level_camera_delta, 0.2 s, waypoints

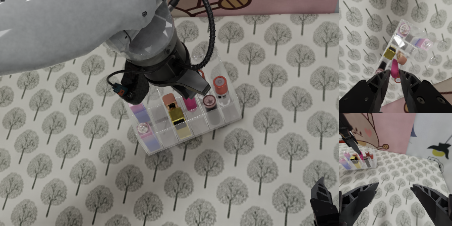R 115 581 178, -8 58 81, 99 -2 12, 79. L -111 619 364, 9 99 10, -75 0 66, 18. Camera 713, -19 87 45, 98 21 0

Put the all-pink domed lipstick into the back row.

L501454501500499499482
